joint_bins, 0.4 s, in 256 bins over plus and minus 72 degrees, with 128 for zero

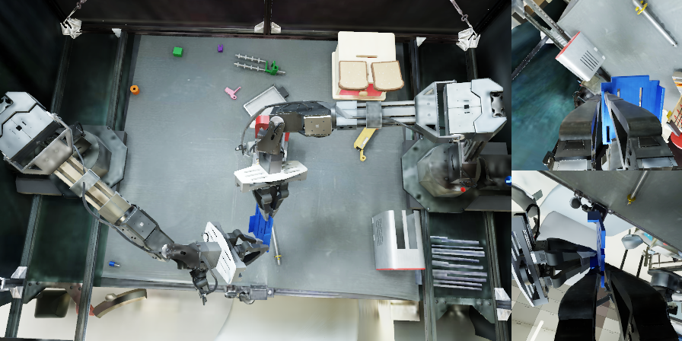R joints -2 18 -5 47 77 51, -152 -15 207, -71 6 -71, 30 -88 -37, 4. L joints -39 12 18 72 38 36, -216 -9 177, 9 -83 -56, 64 47 -61, 3. Camera -277 1 1035, 26 2 -97, 4 -100 -1

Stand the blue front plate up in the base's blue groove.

128 128 128 128 128 129 0 127 126 130 129 128 127 72
